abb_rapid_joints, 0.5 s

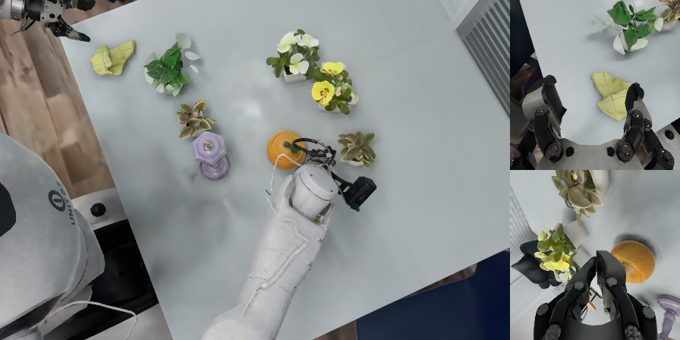R joints -4 -73 -12 -57 104 32 -11, 617 -24 122, 47 39 -79, -73 -33 -60, 0. L joints 42 4 30 -81 29 -16 65, 235 529 117, 82 -40 -40, -44 -90 0, 86. Camera 348 -233 1191, 10 22 -97, 91 -41 0
T_ROB_R: MoveAbsJ [-4.0,-73.3,-12.5,-56.8,104.4,31.7,-10.7], vmax, fine, tool0;
T_ROB_R: g_MoveTo 0.0;
T_ROB_L: MoveAbsJ [42.3,3.9,30.1,-80.8,29.1,-15.7,64.9], vmax, fine, tool0;
T_ROB_L: g_MoveTo 86.2;

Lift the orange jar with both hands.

T_ROB_R: MoveAbsJ [-5.6,-74.3,-10.3,-54.3,108.2,31.7,-14.3], vmax, fine, tool0;
T_ROB_L: MoveAbsJ [40.8,10.6,18.1,-94.6,31.1,-15.5,45.5], vmax, fine, tool0;
T_ROB_L: g_MoveTo 85.5;
